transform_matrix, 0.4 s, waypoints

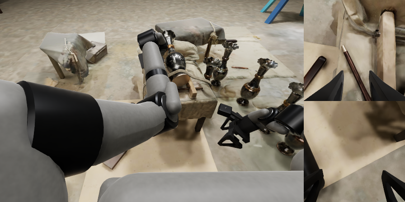R 375 -221 207, 12 48 -87, 88 -45 -13, 83. L 697 59 322, 59 1 -80, 22 -96 15, 35. Base. Camera 64 60 733, 69 0 -72, -1 -100 0
right matrix: 0.456 0.882 0.117 0.375 0.754 -0.453 0.475 -0.221 0.473 -0.128 -0.872 0.207; gripper: 0.083
left matrix: 0.775 0.219 0.593 0.697 0.268 -0.963 0.007 0.059 0.573 0.154 -0.805 0.322; gripper: 0.035
base: 0.000 0.000 0.000

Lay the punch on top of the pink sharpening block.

right matrix: 0.454 0.883 0.118 0.375 0.755 -0.451 0.476 -0.221 0.474 -0.127 -0.871 0.208; gripper: 0.084
left matrix: 0.775 0.219 0.593 0.698 0.268 -0.963 0.007 0.058 0.573 0.154 -0.805 0.322
base: -0.001 0.000 0.000
